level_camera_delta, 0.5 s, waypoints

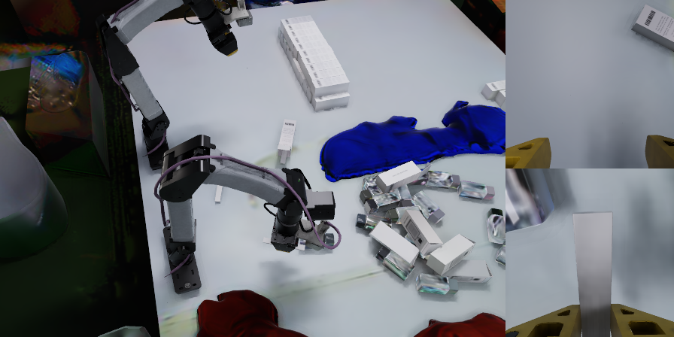R 85 1007 517, -1 100 0, -21 0 -98, 15. L -66 773 1032, 42 90 13, 30 0 -95, 50. Camera 1086, 0 80 60, 100 0 0

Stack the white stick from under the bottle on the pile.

R443486587501423499496 L500500500500500500501
